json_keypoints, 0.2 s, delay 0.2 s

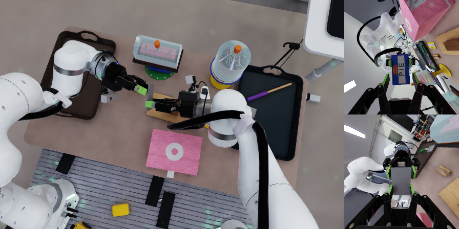R 438 54 226, -4 98 -18, 45 -14 -88, 55. L 475 70 242, -27 -96 1, 45 -13 -88, 73. Camera 232 -73 1048, 21 5 -98, 22 -98 0
{"right": {"points": [442.8, -64.0, 246.8, 421.3, 59.3, 258.5, 454.6, 48.8, 192.5]}, "left": {"points": [508.0, 185.9, 241.2, 496.3, 64.3, 200.9, 454.6, 76.6, 283.3]}}

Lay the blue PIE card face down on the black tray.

{"right": {"points": [443.1, -64.3, 246.8, 430.5, 56.1, 240.9, 446.2, 51.2, 210.2]}, "left": {"points": [513.6, 206.4, 240.6, 501.6, 84.7, 200.5, 460.4, 97.1, 283.0]}}
